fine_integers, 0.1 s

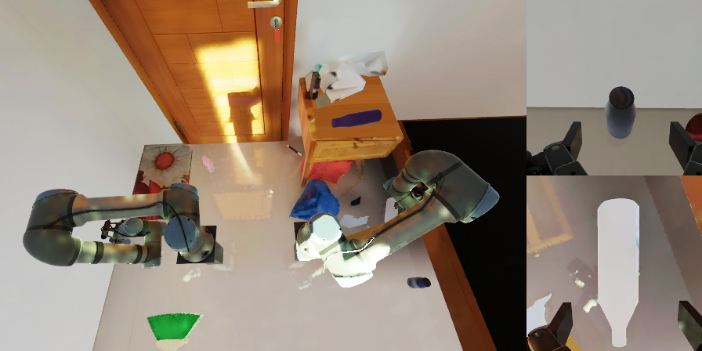R 190 -852 178, 16 -6 -99, -36 -93 -1, 88. L 94 758 225, 3 69 -72, 100 -1 4, 77. Camera -196 -46 1429, 46 0 -89, -4 -100 -2
19032,-85179,17770,30502,-5771,2612,8760,9445,75822,22461,-17766,-17916,-7531,7651

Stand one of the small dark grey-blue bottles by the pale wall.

19441,-85335,15151,30493,-5802,2615,8760,9502,76273,21839,-17773,-17934,-7532,7744
